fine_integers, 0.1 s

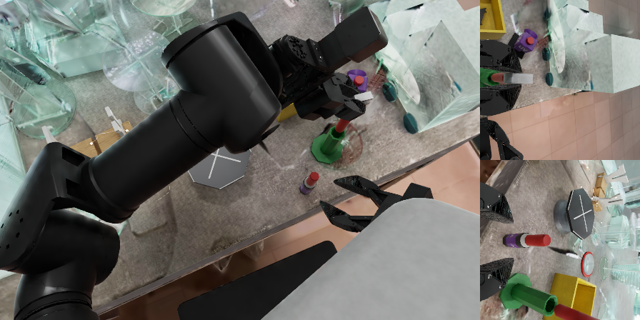R 255 -180 83, 71 41 -57, 50 -87 0, 49. L 364 -245 249, -9 -71 -69, -99 13 0, 14. Camera 171 56 836, 28 -12 -95, -38 -92 0
25462,-18013,8254,-25047,-6644,-13028,4909,36373,-24507,24940,16153,-18425,6900,1391

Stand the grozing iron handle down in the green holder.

25452,-18007,8247,-25051,-6638,-13038,5000,36180,-24488,24575,16165,-18344,6868,0
